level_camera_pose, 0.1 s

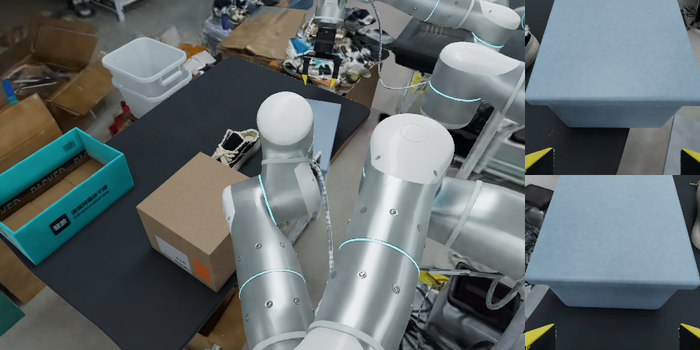R 202 758 1140, -11 87 -49, -97 0 23, 85. L 92 763 703, 13 87 48, 97 0 -26, 85. Camera 917, 0 74 68, 100 0 0
R551690535489587451403500523085 L523691426513587548597500474085

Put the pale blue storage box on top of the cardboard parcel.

R551693533488586451403500523085 L524694427513587548597500474085
